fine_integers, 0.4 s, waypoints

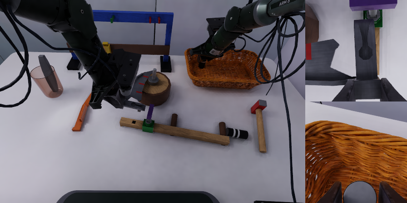R 541 -235 62, 48 9 -87, 23 -97 3, 34. L 276 59 103, -5 -29 -96, -99 15 0, 24. Camera -19 -18 439, 65 -3 -76, 0 -100 3
54078,-23526,6234,-29872,-3604,-7896,3404,27557,5943,10273,18917,-21990,2804,2373

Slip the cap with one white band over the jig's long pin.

54084,-23459,7383,-29812,-3664,-7894,0,27718,6144,10301,18644,-22184,2892,0
